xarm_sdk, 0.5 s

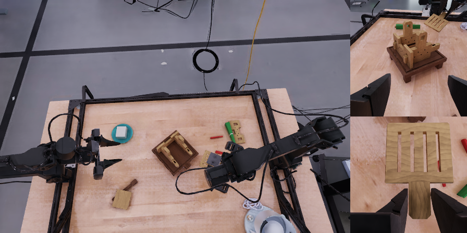R -20 -186 117, 30 10 -95, 86 -47 22, 21. L 41 206 174, 15 -91 -38, -99 -16 0, 59. Camera -231 -5 996, 44 -1 -90, -6 -100 -1
right.set_servo_cartesian([-20.5, -186.2, 116.7, 166.7, -12.9, 64.5])
right.set_gripper_position(215)
left.set_servo_cartesian([40.9, 206.3, 174.1, 179.7, -67.8, -80.4])
left.set_gripper_position(595)

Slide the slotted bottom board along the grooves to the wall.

right.set_servo_cartesian([-45.7, -96.3, 66.9, 181.2, -29.6, 36.7])
right.set_gripper_position(91)
left.set_servo_cartesian([40.9, 206.3, 174.0, 179.6, -67.7, -80.4])
left.set_gripper_position(585)
